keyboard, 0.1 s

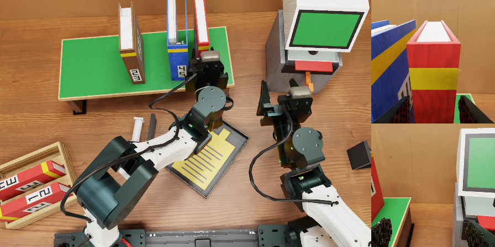R 205 678 335, -8 1 100, 100 -1 8, 66. L 28 688 430, -7 0 100, 100 1 7, 42. Camera 931, -2 94 33, 100 2 0

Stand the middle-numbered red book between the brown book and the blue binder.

R> x1 L> d6 r6 s16 e2 l1
